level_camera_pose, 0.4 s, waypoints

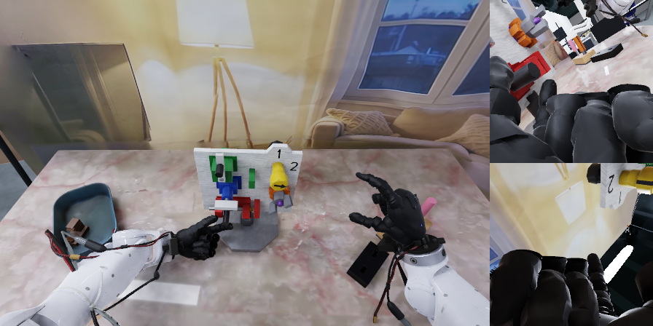R 245 453 353, -96 -2 27, -21 68 -70, 60, tips -33 -115 184, -29 -190 189, -18 -134 104, -4 -136 98, 14 -135 95. L -55 610 383, 64 -61 48, 70 71 -2, 35, tips 5 130 196, 7 177 185, 1 131 108, 14 131 99, 30 132 94. Camera 720, 0 71 71, 100 0 0
R561613338404498527479568430060t500500500i500500500m500500500r500500500l500500500 L486653346564439548570571498035t500500500i500500500m500500500r500500500l500500500

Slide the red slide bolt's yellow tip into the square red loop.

L488651349564439547570572498036
